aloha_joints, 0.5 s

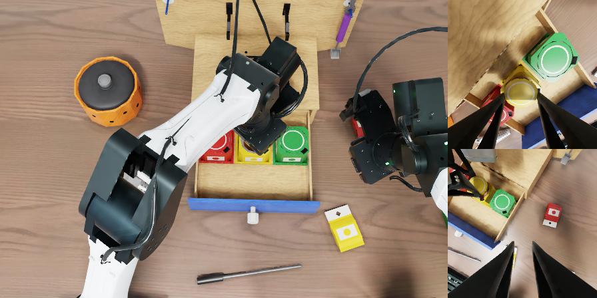R joints 8 76 55 -47 -10 -20, 294 -184 153, 36 22 -91, 49 -87 -2, 27. L joints -37 123 97 -58 1 11, 350 -8 86, 7 -9 -99, -73 -69 1, 51. Camera 11 34 915, 35 2 -94, 1 -100 -2
[-0.650, 2.139, 1.687, -1.013, 0.023, 0.186, 0.56, 0.138, 1.322, 0.966, -0.814, -0.179, -0.351, 0.30]

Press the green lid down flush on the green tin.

[-0.649, 2.147, 1.662, -1.000, 0.021, 0.187, 0.52, 0.138, 1.322, 0.966, -0.814, -0.179, -0.351, 0.29]
